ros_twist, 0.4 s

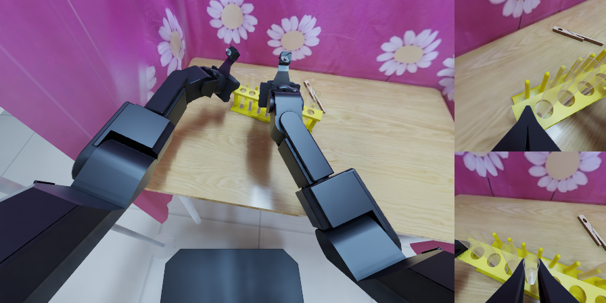R 691 -118 135, 86 -5 -50, -6 -100 0, 14. L 740 -8 100, 53 -63 -57, -77 -64 0, 0. Base. Camera 218 24 566, 50 0 -86, 0 -100 0

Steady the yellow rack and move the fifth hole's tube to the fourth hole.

right_twist: {linear: {x: 0.002, y: -0.003, z: -0.015}, angular: {x: 0.00, y: 0.04, z: -0.01}}
right_gripper: {position: 0.027}
left_twist: {linear: {x: 0.000, y: 0.000, z: 0.000}, angular: {x: 0.00, y: 0.00, z: 0.00}}
left_gripper: {position: 0.000}
cmd_vel: {linear: {x: 0.000, y: 0.000}, angular: {z: 0.000}}
